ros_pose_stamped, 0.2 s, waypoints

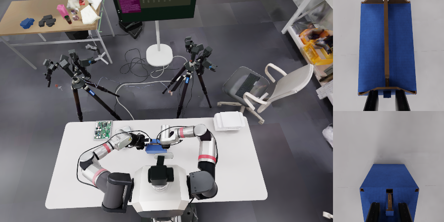R 309 -29 174, -1 0 -100, -100 4 1, 20. L 316 139 170, -2 -50 -87, -100 4 0, 19. Camera 8 -41 1442, 42 -1 -91, -4 -100 -1
right_pose: {position: {x: 0.3093, y: -0.0292, z: 0.1738}, orientation: {x: 0.691, y: -0.723, z: -0.003, w: 0.002}}
right_gripper: {position: 0.0199}
left_pose: {position: {x: 0.3162, y: 0.1391, z: 0.1699}, orientation: {x: 0.670, y: -0.696, z: 0.181, w: 0.186}}
left_gripper: {position: 0.0192}

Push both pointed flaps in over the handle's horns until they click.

right_pose: {position: {x: 0.3102, y: -0.0210, z: 0.1712}, orientation: {x: 0.691, y: -0.723, z: -0.003, w: 0.001}}
right_gripper: {position: 0.0203}
left_pose: {position: {x: 0.3162, y: 0.1316, z: 0.1659}, orientation: {x: 0.669, y: -0.696, z: 0.182, w: 0.186}}
left_gripper: {position: 0.0178}
